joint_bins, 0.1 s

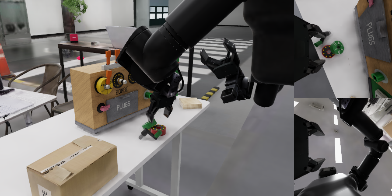R joints 3 -38 77 -107 102 68 -56, 185 -39 389, 42 46 78, -89 2 46, 79. L joints -46 23 -79 -86 106 37 61, 379 -5 79, 24 -10 -96, -31 -95 2, 76. Camera -128 780 500, 55 -76 -33, -81 -58 0

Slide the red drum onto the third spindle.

128 128 128 128 128 128 128 192 128 125 128 133 128 128 128 184
